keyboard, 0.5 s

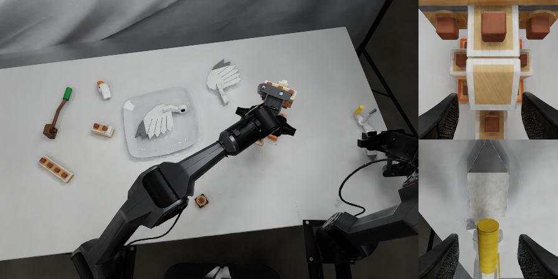R 453 787 340, -4 81 59, -100 -1 -6, 51. L 127 729 372, 20 87 45, 90 2 -43, 52. Camera 840, -5 92 40, 100 6 0

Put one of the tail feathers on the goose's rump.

R> f12 w8 l1 L> d3 f11 w6 x1
